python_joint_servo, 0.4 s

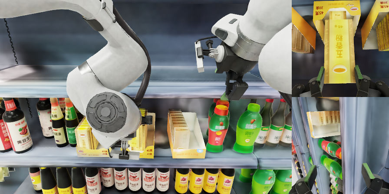R joints 13 -40 9 -159 -20 155 -50, 440 -201 352, 64 0 -77, 77 -1 64, 86. L joints -19 -5 -16 -147 119 151 40, 476 75 205, 85 -6 -53, 6 100 -1, 56. Camera -74 27 520, 93 1 -37, 1 -100 0
right.servo_j([0.228, -0.707, 0.165, -2.783, -0.352, 2.713, -0.870])
right.gripper.move(0.086)
left.servo_j([-0.330, -0.090, -0.287, -2.560, 2.072, 2.634, 0.695])
left.gripper.move(0.056)

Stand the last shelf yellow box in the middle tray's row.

right.servo_j([0.228, -0.702, 0.165, -2.781, -0.352, 2.715, -0.870])
left.servo_j([-0.311, 0.122, -0.239, -2.379, 2.205, 2.635, 0.653])
left.gripper.move(0.043)
